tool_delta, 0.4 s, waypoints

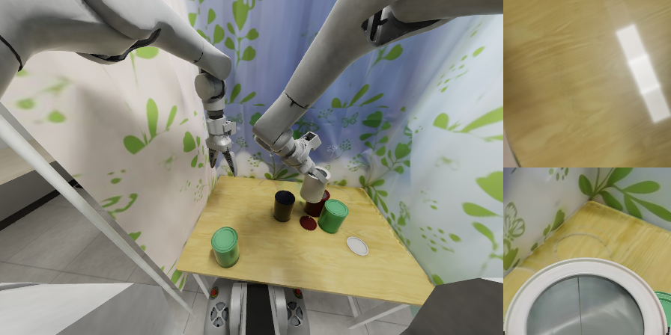R 276 391 498, 65 69 32, 44 1 -90, 99. L -128 391 530, 0 100 0, 87 0 -49, 119. Base. Camera 696, 0 58 81, 100 0 0

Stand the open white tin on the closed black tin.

R444456443517501484476 L500500500
